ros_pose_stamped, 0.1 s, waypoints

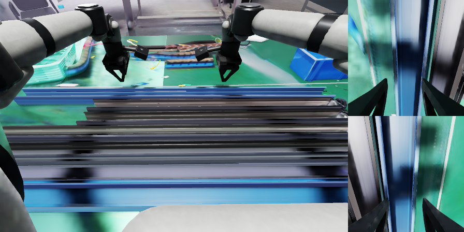R 614 -117 114, 7 -1 -100, 100 -2 7, 41. L 622 256 117, 7 -1 -100, -100 2 -7, 41. Base. Camera 65 61 463, 70 1 -71, -1 -100 -2
right_pose: {position: {x: 0.6141, y: -0.1172, z: 0.1142}, orientation: {x: 0.715, y: 0.698, z: 0.023, w: 0.028}}
right_gripper: {position: 0.0406}
left_pose: {position: {x: 0.6223, y: 0.2559, z: 0.1170}, orientation: {x: -0.700, y: 0.713, z: -0.028, w: 0.019}}
left_gripper: {position: 0.0414}
base: {forward: 0.0000, left: 0.0000, turn_left: 0.000}

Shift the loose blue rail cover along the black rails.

finished: true
